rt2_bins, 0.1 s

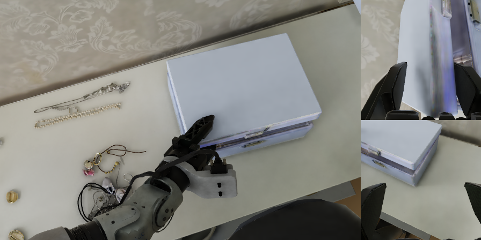R 173 -271 203, 74 36 -57, 40 -91 -5, 82. L 278 -30 106, 54 -75 -38, -53 5 -85, 47. Camera 108 81 769, 30 -10 -95, -32 -95 0

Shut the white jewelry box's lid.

0 128 128 128 128 128 128 0 125 128 128 128 128 128 107
